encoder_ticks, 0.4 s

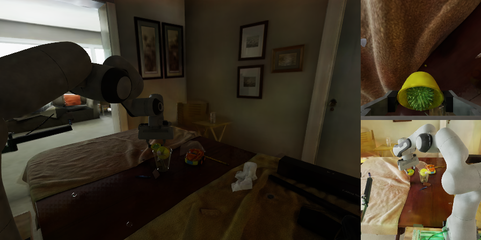R joints 26 67 9 -57 -15 106 39, 615 347 74, -21 -25 -95, 69 -72 4, 58. Camera 117 -427 480, 64 72 -27, 75 -66 0
2340,2815,2152,1396,1875,3250,2491,58

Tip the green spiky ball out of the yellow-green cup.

2336,2712,2168,1210,1935,3466,2713,54
